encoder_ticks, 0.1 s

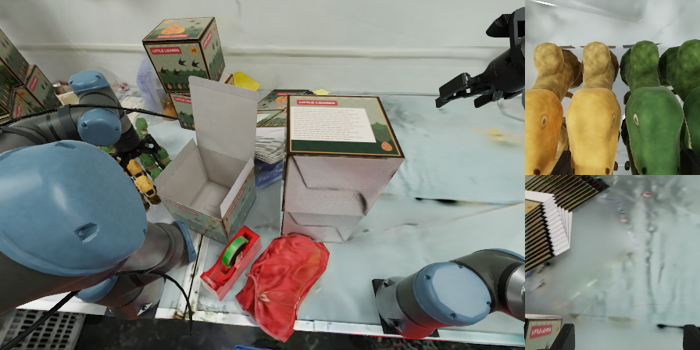R joints -72 -55 -112 -78 84 14, 376 -435 420, 46 2 -89, 4 -100 0, 87. L joints -60 -72 -131 -69 91 -14, 346 435 164, 0 0 -100, 69 -72 0, 88. Camera -118 0 756, 61 4 -79, 6 -100 -1
1230,1423,775,1160,3000,2210,87,1371,1231,562,1259,3079,1892,88

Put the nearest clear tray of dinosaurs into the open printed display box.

1230,1423,775,1160,3000,2210,87,1371,1228,559,1264,3079,1892,88
